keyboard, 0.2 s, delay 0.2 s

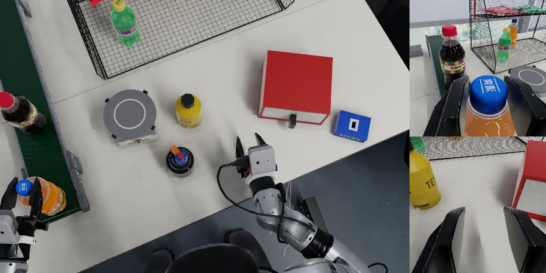R 94 860 250, -20 27 94, 98 0 21, 36. L -314 720 129, 2 9 100, 100 -1 -2, 32. Camera 941, 0 96 29, 100 0 0

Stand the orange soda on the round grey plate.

R> d27 f4 w7 k3 e4 x1 L> d15 r5 w17 i5 e1 j2 x32
